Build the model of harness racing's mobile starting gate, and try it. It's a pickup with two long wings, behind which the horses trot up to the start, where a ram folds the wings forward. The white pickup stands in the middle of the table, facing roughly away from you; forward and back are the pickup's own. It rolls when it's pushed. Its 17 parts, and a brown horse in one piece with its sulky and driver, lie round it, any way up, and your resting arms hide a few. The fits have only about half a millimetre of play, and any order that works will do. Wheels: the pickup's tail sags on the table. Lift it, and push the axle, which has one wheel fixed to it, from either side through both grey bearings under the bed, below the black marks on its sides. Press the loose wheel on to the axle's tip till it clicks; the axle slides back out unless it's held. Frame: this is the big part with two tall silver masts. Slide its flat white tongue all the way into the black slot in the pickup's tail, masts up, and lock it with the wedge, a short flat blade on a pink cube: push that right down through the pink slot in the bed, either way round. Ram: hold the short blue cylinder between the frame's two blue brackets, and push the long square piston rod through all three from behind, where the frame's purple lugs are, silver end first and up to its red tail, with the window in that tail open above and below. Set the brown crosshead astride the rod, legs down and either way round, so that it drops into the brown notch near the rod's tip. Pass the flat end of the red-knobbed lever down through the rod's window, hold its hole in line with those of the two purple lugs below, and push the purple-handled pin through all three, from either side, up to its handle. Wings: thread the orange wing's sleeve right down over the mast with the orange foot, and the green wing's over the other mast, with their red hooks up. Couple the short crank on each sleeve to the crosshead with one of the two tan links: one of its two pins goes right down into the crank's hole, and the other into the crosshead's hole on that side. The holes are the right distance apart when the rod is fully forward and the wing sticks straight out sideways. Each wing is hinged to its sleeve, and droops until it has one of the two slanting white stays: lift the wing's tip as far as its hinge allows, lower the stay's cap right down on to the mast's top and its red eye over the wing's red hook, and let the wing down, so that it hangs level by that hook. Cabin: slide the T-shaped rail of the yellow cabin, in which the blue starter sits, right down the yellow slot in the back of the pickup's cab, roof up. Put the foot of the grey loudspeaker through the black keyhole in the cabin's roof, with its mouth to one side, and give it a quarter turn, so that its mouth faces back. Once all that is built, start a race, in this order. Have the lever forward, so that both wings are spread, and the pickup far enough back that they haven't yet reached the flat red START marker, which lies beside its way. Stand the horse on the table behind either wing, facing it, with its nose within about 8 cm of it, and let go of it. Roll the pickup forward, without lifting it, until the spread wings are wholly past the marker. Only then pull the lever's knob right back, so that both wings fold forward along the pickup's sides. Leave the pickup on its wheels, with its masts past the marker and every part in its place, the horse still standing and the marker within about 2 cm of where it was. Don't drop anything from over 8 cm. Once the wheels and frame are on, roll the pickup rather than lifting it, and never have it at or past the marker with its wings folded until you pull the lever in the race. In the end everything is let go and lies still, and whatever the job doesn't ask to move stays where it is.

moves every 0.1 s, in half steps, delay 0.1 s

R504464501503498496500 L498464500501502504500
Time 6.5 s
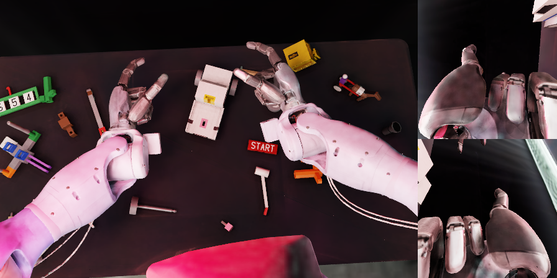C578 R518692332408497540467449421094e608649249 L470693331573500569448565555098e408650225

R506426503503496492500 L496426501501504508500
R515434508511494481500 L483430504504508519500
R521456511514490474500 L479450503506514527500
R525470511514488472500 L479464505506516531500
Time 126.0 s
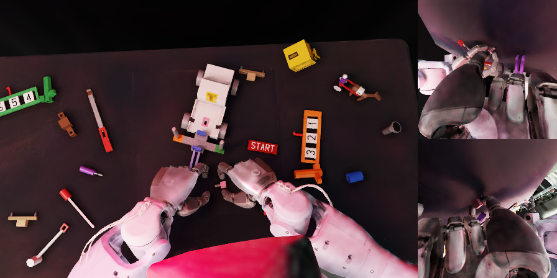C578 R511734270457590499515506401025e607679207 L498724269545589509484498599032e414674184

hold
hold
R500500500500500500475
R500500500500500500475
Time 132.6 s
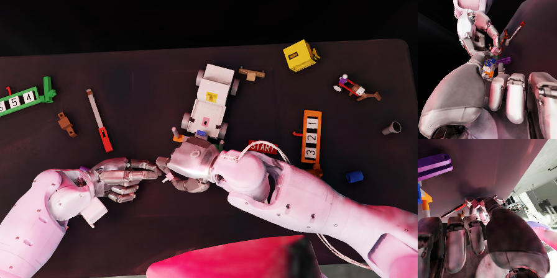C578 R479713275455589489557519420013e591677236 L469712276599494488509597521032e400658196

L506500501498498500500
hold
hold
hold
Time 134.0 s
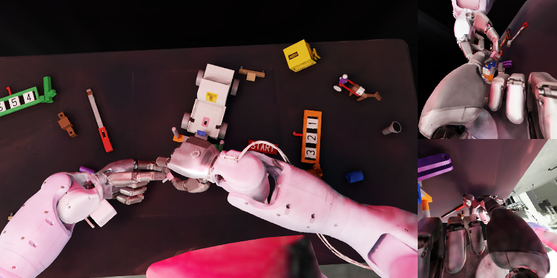C578 R479713275455589489557519420013e591677236 L474712275599492490510597521032e399656198

L506498501
L508498499
L508498499
L506500501500498498500
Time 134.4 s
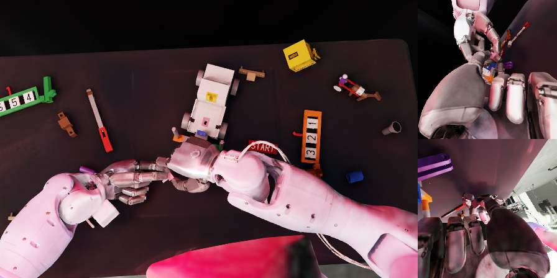C578 R479713275455589489557519420013e591677236 L475712275599491491511597521032e399657198

L506500501
L506500499e497492506
L508498499500498498490e495492507
L506498503500498498490
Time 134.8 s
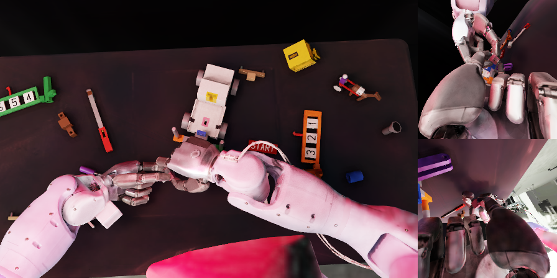C578 R479713275455589489557519420013e591677236 L477712275599490492512597521031e399656198

L504498501
L502498500500498500477
L500500500500498500477
L500500500500500500488
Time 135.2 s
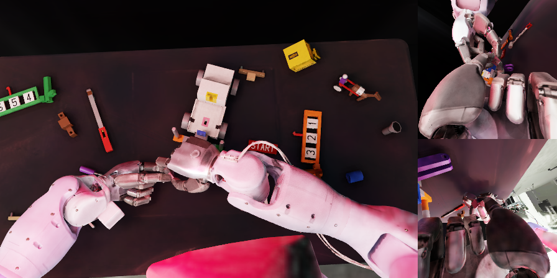C578 R479713275455589489557519420013e591677236 L477712275599489493512597521014e399656198

L500500502500500500488
L500500502500500500488
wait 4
R500500500500498500517
R500500500500498500517
R500500500500500500514
hold
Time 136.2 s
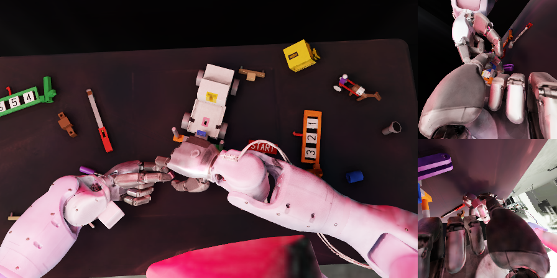C578 R479713275455589489557519420024e591677236 L477712275599489493512597521014e399656198

hold
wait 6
R504488499498500502500
R508478497494502503500
R511474495494504503500
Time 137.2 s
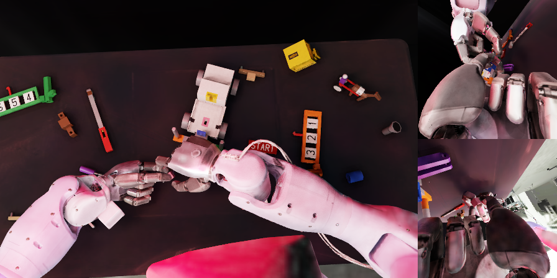C578 R480711274455588488557518420025e592676236 L477712275599489493512597521014e399656198

R511474495494504501500
R511476495494504501500
R506482497
R502488488488506502500 L492500499515500510490
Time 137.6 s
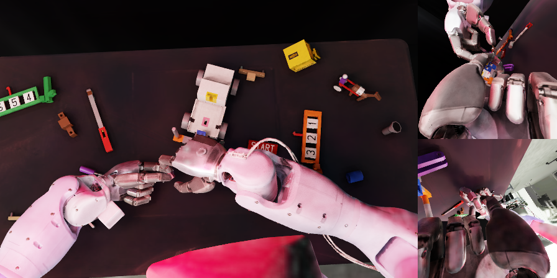C578 R482706273453587485554515418025e594676234 L477712275599489493512597521014e399656198

R499490480479512505500 L482500498528500518490
R495492475477512507500 L478500499530500518490
R493492475477512509500 L480500497530500520490
R493492475477512509500 L480500497532500520490
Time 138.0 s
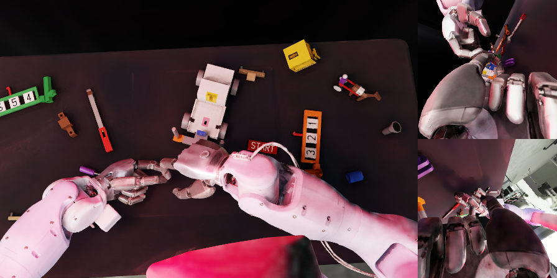C578 R481704269448582476547505412025e594679231 L475712274600503492500592539014e397653196

R493492475475514507500 L480500499532500518490
R493492475473516508500 L480500499530500518490
R493492475471516508500 L480500497530500520490
R491496479468516510505 L480500497532500520490
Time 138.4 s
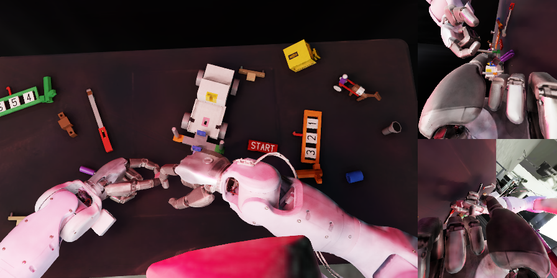C578 R480703263440573467538489408025e592682225 L471712273598520494488579560014e394649193

R490498481468516510505 L480500497532500520490
R490500485468516510500 L480500497530500518490
R489498488468516510500 L480500497530500518490
R491500495468518510500 L480502497532500520490
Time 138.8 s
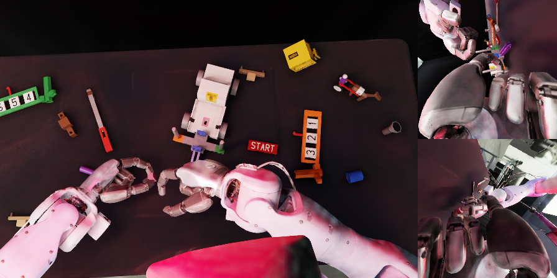C578 R478702259431559459528469409030e590685218 L467712273594535500477560576014e393646190

R488500496468518510500 L480502497532500520490
R488500502468518510500e491506491 L480500497530500518490
R489500507468516510500e494502497 L480500497530500518490
R490502511469516508500 L480500497532500520490
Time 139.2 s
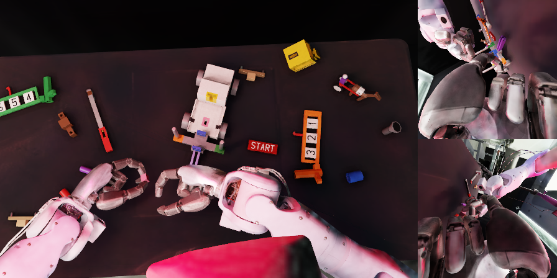C578 R475702258421543456520450416030e588687215 L463713272587547510470537588014e391643188

R488500515469518508500 L482500498532500520490
R487504518468516510500 L482500498530500520490
R489510523471516508500 L480502495530500518490
R487510520475514507500e501494522 L480502495530500518490
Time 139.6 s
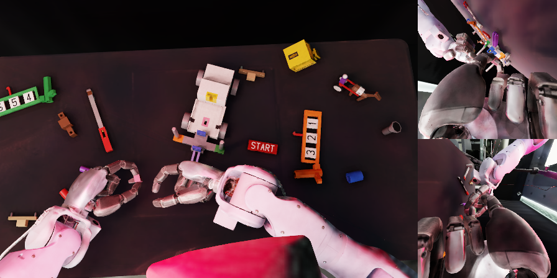C578 R472703261413527458514432428030e586688216 L459713272579556523466510593014e391641186

R491514521479512505500 L482502498530500520490
R493516521481512506500 L482500498532500520490
R491516519481510508500e500494518 L480500497532500520490
R492518517481508506500e504490529 L480502497530502520490
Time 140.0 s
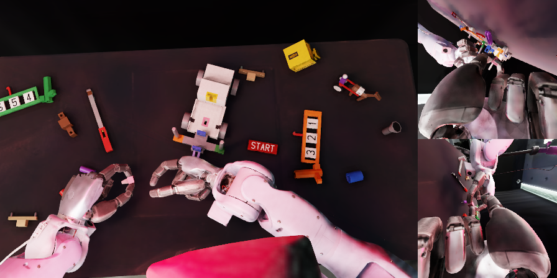C578 R470706265409516462512422439030e585687218 L455714271570561537467483593014e391641185

R493520519483508504500 L480502497530500520490
R492518517485510506500 L490502497517500510490
R492516517485508504500e497494520 L498502498
R495510509492504503500e508486529
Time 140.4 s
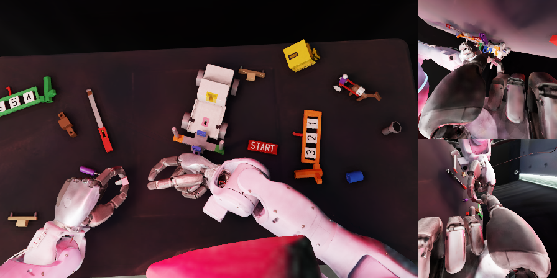C578 R468710268406508467511415448030e584687221 L452714271564561546470465589014e391642185

R496510512494504501500
R494514511490506503500
R492510511490506503500
R491510507492504503500e501490524
